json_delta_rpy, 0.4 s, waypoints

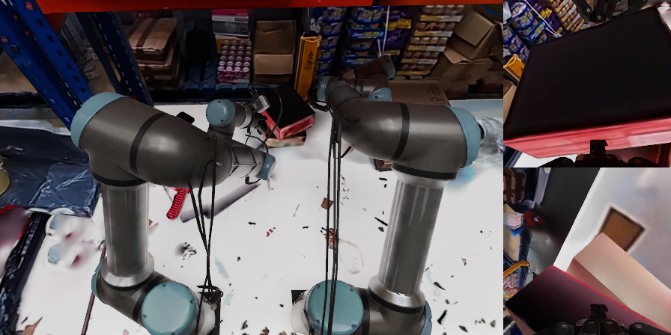R 727 -208 101, 10 77 -62, -72 -38 -58, 0. L 648 -52 106, 55 -43 -72, -82 -44 -36, 0. Camera -103 -7 950, 54 0 -84, -2 -100 -1

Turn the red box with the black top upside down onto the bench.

{"right": {"position": {"x": -11.5, "y": 3.6, "z": 27.1}, "rotation": {"roll": -2.7, "pitch": 5.6, "yaw": -2.1}}, "left": {"position": {"x": -5.6, "y": 2.5, "z": 25.1}, "rotation": {"roll": -2.9, "pitch": 5.3, "yaw": -2.4}}}
